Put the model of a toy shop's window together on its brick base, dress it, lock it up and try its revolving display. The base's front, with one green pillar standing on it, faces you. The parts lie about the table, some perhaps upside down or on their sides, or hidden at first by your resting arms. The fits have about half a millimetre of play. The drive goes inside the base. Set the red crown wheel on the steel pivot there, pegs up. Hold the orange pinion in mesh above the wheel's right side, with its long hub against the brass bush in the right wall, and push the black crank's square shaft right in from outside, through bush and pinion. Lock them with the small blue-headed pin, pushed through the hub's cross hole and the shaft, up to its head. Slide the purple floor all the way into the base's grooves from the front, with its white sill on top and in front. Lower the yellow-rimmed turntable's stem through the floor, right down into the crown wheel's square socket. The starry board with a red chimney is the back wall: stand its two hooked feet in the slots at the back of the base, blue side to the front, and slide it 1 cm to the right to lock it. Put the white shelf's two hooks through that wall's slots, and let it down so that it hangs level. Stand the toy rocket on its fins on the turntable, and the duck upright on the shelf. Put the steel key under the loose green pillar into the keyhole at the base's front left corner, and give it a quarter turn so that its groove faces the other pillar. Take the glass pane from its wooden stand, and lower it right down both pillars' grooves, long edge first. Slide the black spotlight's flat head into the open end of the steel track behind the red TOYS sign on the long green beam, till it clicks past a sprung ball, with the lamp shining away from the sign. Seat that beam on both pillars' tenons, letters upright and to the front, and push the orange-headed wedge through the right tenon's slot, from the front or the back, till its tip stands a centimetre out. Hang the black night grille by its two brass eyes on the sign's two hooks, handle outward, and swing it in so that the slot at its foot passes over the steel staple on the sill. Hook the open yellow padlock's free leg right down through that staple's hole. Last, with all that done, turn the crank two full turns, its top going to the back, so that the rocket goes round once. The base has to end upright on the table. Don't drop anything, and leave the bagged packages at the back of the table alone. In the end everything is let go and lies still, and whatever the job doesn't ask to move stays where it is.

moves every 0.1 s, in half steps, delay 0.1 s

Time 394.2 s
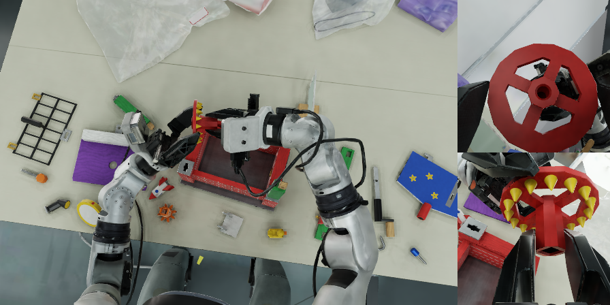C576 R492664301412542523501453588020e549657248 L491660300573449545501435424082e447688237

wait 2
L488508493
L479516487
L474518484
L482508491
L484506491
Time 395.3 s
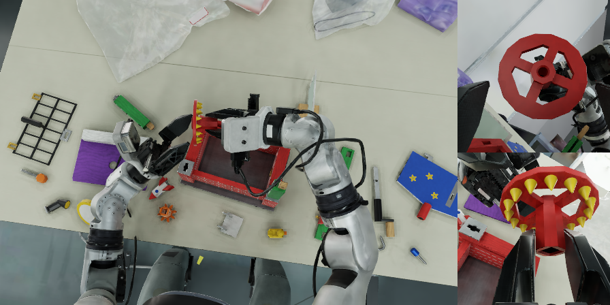C576 R492664301412541523501453588020e549657248 L486664297573449545500435424082e444689233

L483508492
L487506495
L491502497
L494502499
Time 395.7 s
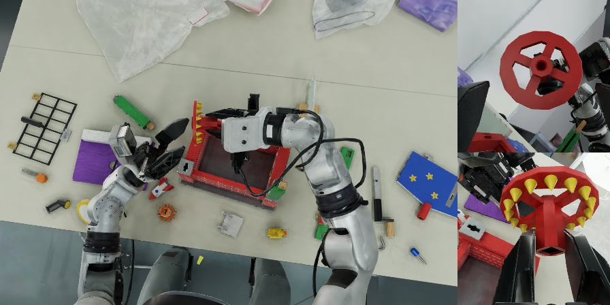C576 R492664301412541523501453588020e549657248 L485665296573449544500435424082e443689232

L494502502
L496502501
L496502501
L496500501
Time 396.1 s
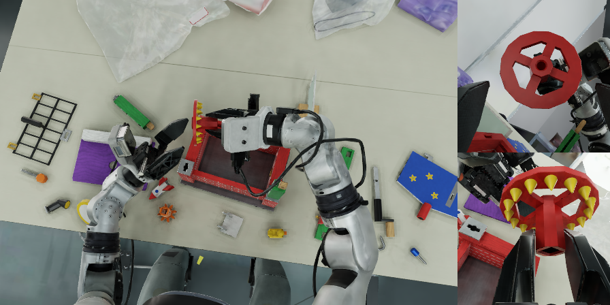C576 R492664301412541523501453588020e549657248 L484665296573449545501435424082e443689232

hold
hold
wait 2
R503506498505494487490 L484500491507500514500
R508512494511490473490 L468498481514502527500
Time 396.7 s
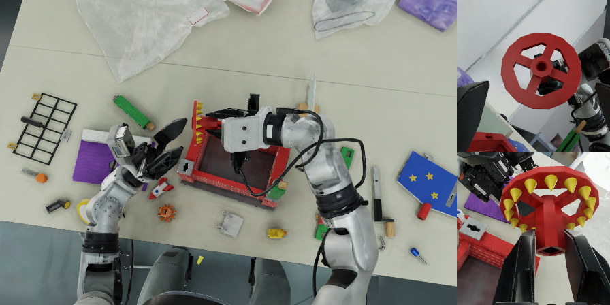C576 R492664301412542523500453588020e549656249 L483665296574450545502435424082e441688232

R512518492517486462490 L456496474519502538500
R512522492518484459490 L455496473520502540500
R509520492518482459490 L453496474520500540500
R512520492517484457490 L451496475522500539500
